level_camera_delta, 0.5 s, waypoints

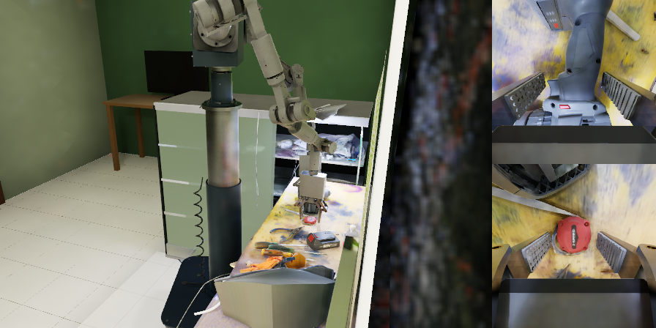R 264 739 1372, 0 100 1, 92 1 -40, 66. L 283 731 1543, -4 95 -32, -100 -2 7, 78. Base. Camera 757, 0 34 94, 100 0 0

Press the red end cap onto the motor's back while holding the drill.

R500500503500499500499 L500501500500500500499 B500500500
